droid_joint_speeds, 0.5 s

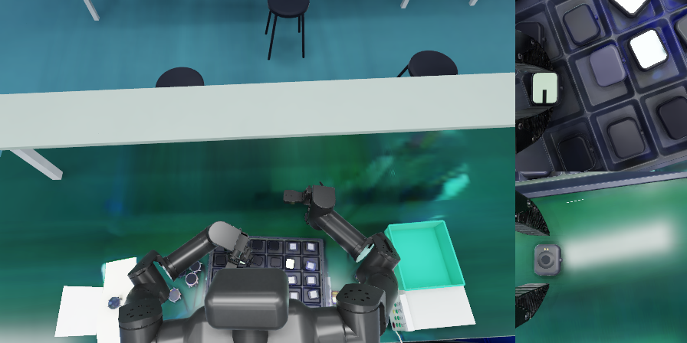R joints -34 -34 55 -79 29 45 68, 438 -266 36, -1 0 -100, 98 -21 -1, 56. L joints -32 20 -64 -82 -76 -60 -68, 277 37 22, 1 0 -100, 44 90 0, 40. Camera 30 -19 1410, 42 -2 -91, -7 -100 -1

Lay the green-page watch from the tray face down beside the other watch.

[0.00, 0.00, 0.00, 0.00, 0.00, -0.01, 0.00, 0.46, 0.21, 0.08, 0.18, -0.14, 0.14, 0.36, -0.22, 0.62]
